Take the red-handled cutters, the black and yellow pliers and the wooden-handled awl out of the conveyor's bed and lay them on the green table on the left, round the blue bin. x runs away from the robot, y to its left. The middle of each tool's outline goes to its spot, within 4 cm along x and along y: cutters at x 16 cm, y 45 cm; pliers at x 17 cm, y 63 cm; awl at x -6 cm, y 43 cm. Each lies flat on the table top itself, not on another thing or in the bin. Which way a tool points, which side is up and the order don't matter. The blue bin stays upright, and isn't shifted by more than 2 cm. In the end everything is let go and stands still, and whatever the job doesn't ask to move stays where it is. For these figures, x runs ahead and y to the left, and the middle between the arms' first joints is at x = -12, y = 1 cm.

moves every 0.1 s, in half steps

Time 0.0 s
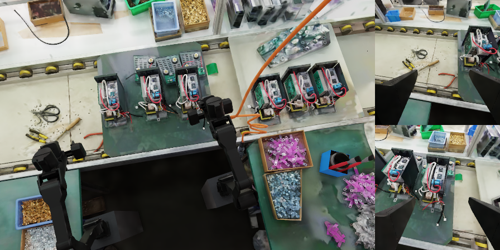C573 R517781362477565572595498532087 L371778317474563573595502532087

L499502504
L494506514496504504500
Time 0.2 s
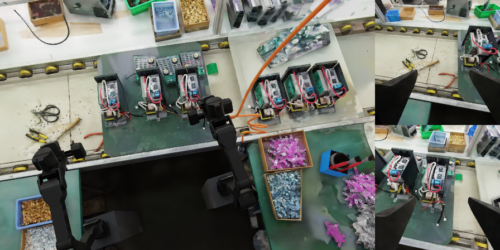C573 R517781362477565572595498532086 L371778317474563573595503532087

L488510528489508508500
L482516542484512512500
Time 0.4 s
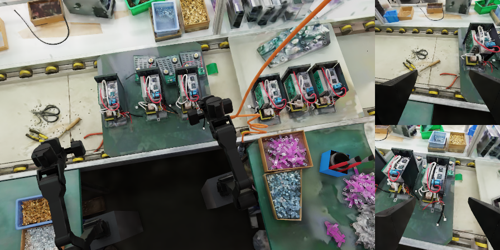C573 R517781362477565572595498532086 L369779321474565571596507528087

L475524555481516515500
L469534566478518518500
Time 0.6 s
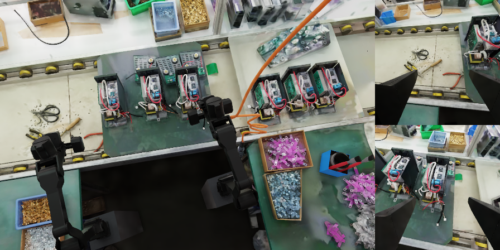C573 R517781362477565572595498532086 L367782326474569568597515522087

L465546573476522521500
L462560578471526522500
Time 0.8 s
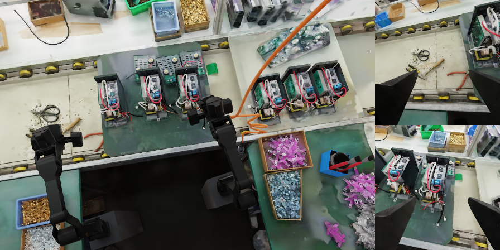C573 R517781362477565572595498532086 L363788334475573563597523512087

L460572583470528523500
L459584584468530522500
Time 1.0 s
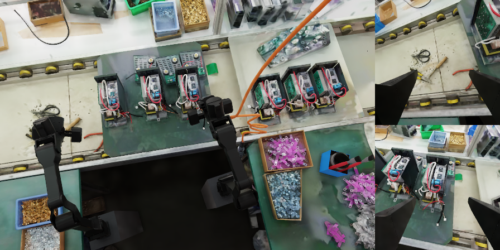C573 R517781362477565572595498532086 L359796342475578558595531499087

L459598581470532521500
L458608577469534519500
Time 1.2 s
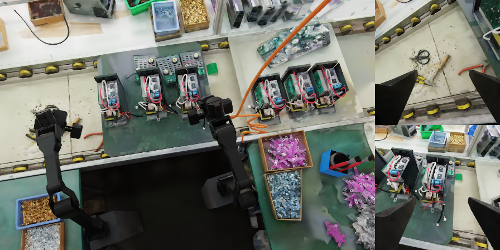C573 R517781362477565572595498532086 L355807350476582552592537484087

L459616570470534518500
L466620560471534516500
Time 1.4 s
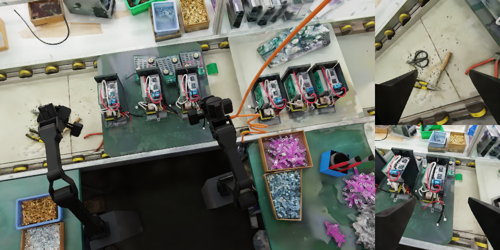C573 R517781362477565572595498532086 L351819356477586546587539469087

L469620549473532515500
L472618540473530512500
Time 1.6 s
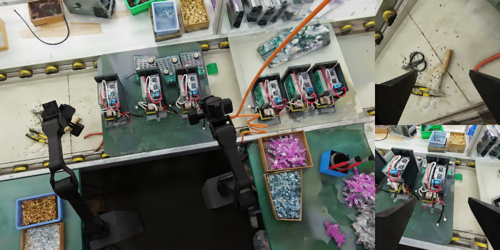C573 R517781362477565572595498532086 L348831361478589540581540456087

L478610532476528509500
L484598521480526508500
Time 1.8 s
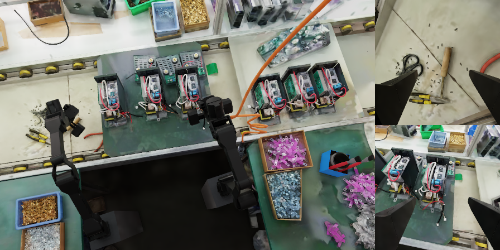C573 R517781362477565572595498532086 L346843363479592534575538445087

L486578514486520505500
L491560508490516504500
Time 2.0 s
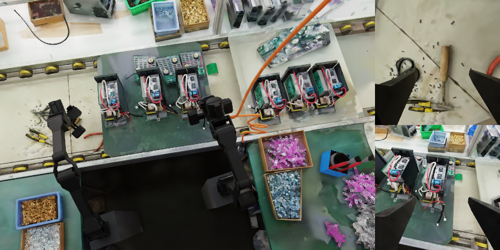C573 R517781362477565572595498532086 L345850364480593531570536438087

L493534504494508503500
L499514501
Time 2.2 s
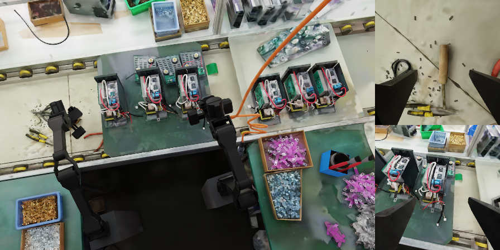C573 R517781362477565572595498532086 L345853364480593530568535436087

hold
hold
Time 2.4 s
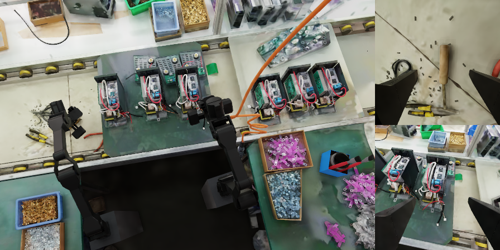C573 R517781362477565572595498532086 L345853364480593530568536436087

hold
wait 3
L497512503500500500460
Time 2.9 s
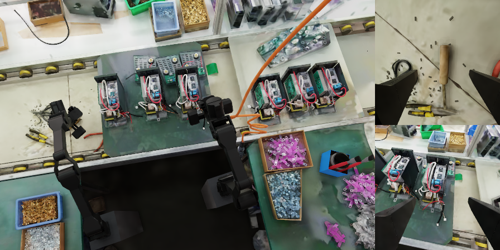C573 R517781362477565572595498532086 L345854365480593530568536436079

L494520506500502500460
L494530506499502499466
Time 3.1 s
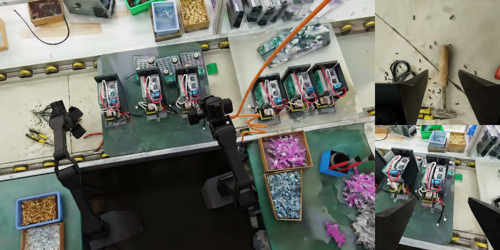C573 R517781362477565572595498532086 L344856365480593530568535436040

L494530506499500499488
L496528507500500500507
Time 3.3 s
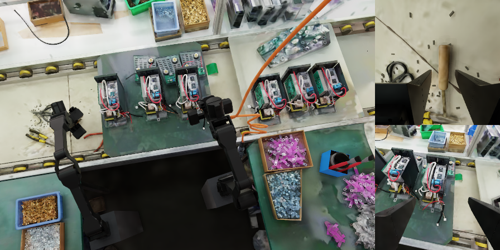C573 R517781362477565572595498532086 L344859365480594529568535435039

L496528507
L496524504
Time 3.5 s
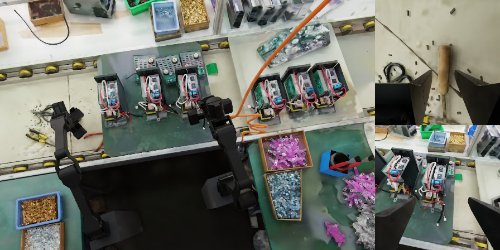C573 R517781362477565572595498532086 L343862366480593529568535435037

L496522507
L494524508
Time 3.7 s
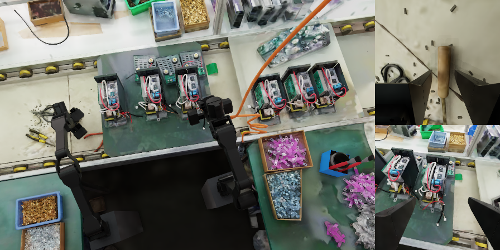C573 R517781362477565572595498532086 L343864367480593529568535435037

L494522508
L499516504
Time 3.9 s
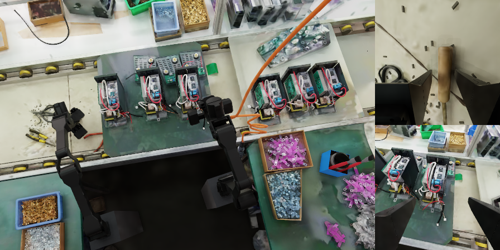C573 R517781362477565572595498532086 L342866367480593530568535435037

L499506501
L500508500500500500463
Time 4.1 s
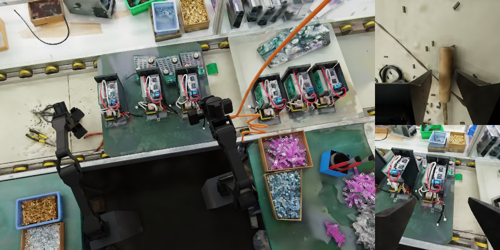C573 R517781362477565572595498532086 L342866367480593530568535435030

L501510501500502500463
L500500497499500499478
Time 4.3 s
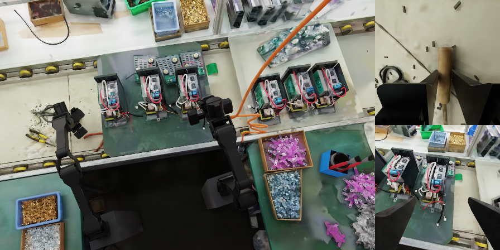C573 R517781362477565572595498532086 L342866368480593530567536435018

L501490496499500499483
L503480494500500500483
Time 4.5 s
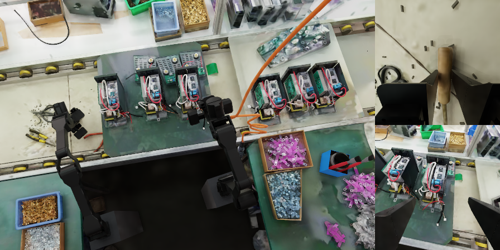C573 R517781362477565572595498532086 L342866367480594529568535435018

L503474494500500500483
L501470496
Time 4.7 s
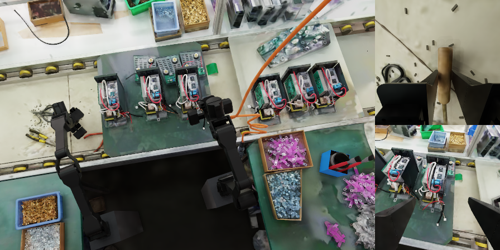C573 R517781362477565572595498532086 L342863367480593529568535435018

L499468496
L503470494
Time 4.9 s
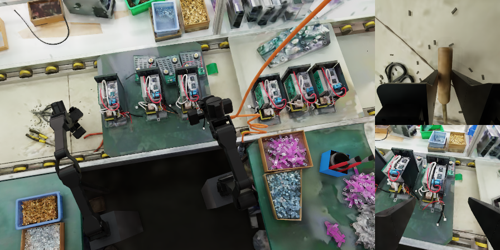C573 R517781362477565572595498532086 L343860366480593529568535435018

L504470496
L503478497
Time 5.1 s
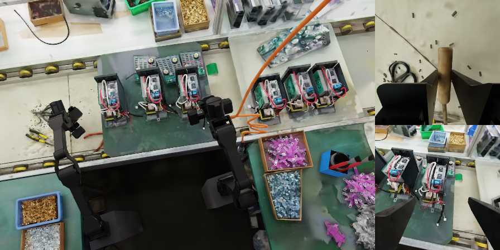C573 R517781362477565572595498532086 L343857366480593529568535435018

L501490499
hold
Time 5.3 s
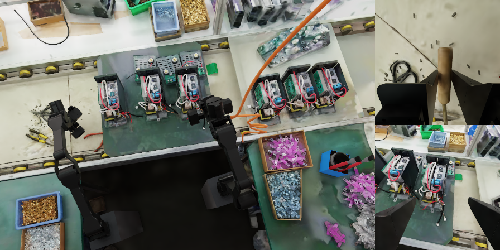C573 R517781362477565572595498532086 L343856366480593529568535435018

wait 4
L497498497
L489486486499496499490
L484474471499492499490
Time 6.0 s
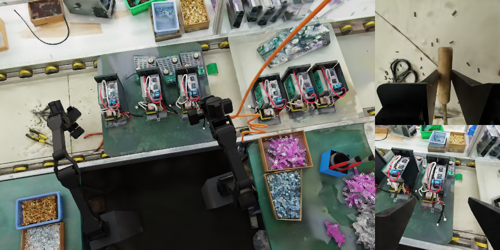C573 R517781362477565572595498532086 L342855364480594529569534436018

L474460453499488499490
L470450437499484499490
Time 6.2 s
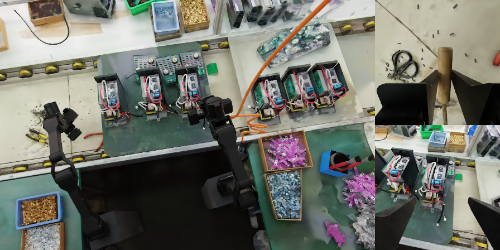C573 R517781362477565572595498532086 L339850359480594528572534439018

L468444420499480496490
L471436403497478494490
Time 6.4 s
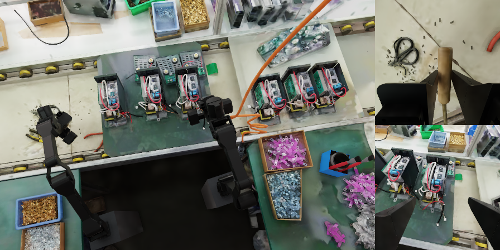C573 R517781362477565572595498532086 L336844351479594525576532444018

L475436388497476494490
L480438375497474494490
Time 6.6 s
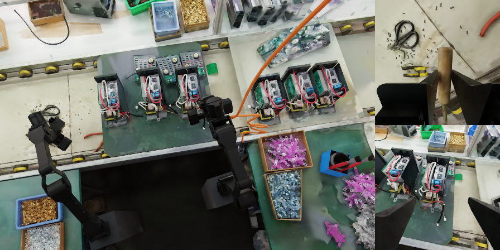C573 R517781362477565572595498532086 L333837339478595523582531451018

L491442364497472494490
L500448353497470494490
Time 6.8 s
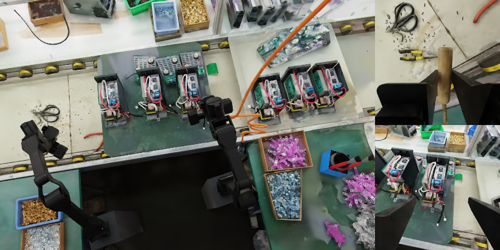C573 R517781362477565572595498532086 L332830325478595520587529459018

L513458346497468494490
L524468346497468494490
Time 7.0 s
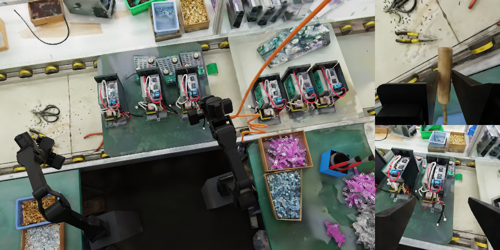C573 R517781362477565572595498532086 L334826310478596517591527469018

L535480346499468493490
L545492351499468493490
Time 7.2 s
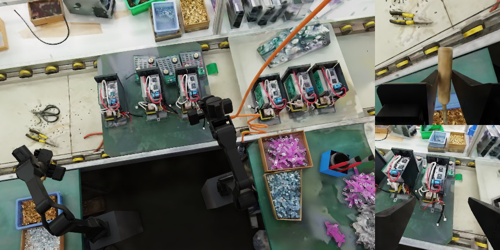C573 R517781362477565572595498532086 L338823295478596514595525480018

L555504358499468493490
L560514370497470494490
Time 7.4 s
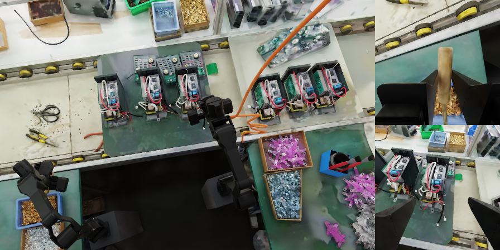C573 R517781362477565572595498532086 L343823281478597511597523490018

L564524382497472494490
L561530396499474496490
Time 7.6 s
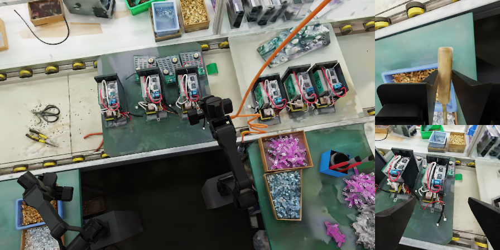C573 R517781362477565572595498532086 L350825269479597508598521499018

L558534411499476496490
L555536425499478496490
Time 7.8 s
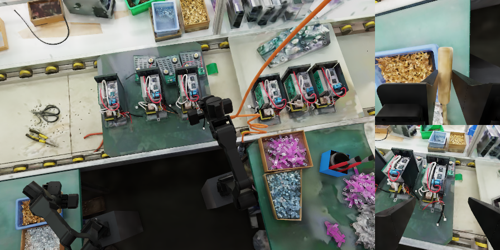C573 R517781362477565572595498532086 L355829261480598507598520507018

L549536439499482496490
L539532454500486497490
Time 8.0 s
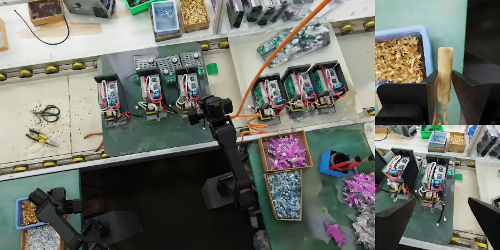C573 R517781362477565572595498532086 L360832255480598505597519513018

L527524468500490497490
L516514482501494499490
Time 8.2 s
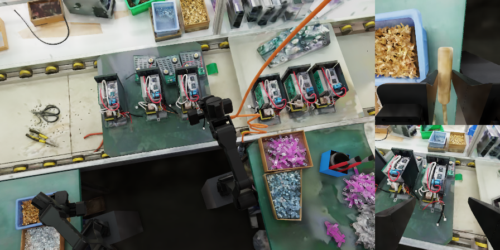C573 R517781362477565572595498532086 L362834252481598504597518516018

L506504492
L501500499
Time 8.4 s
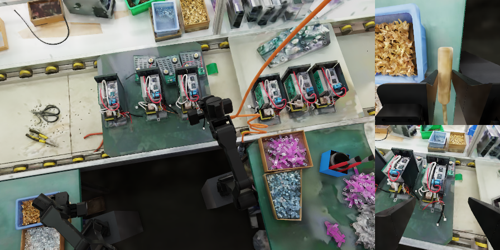C573 R517781362477565572595498532086 L363834251481598505597518517018

hold
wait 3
L500512500
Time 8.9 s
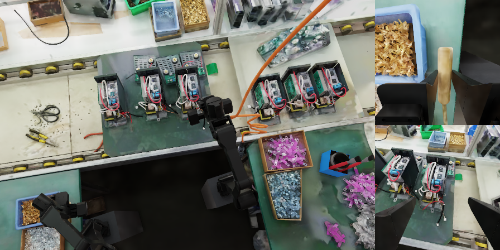C573 R517781362477565572595498532086 L363834252481598505597518517018

L500524500
L501532499
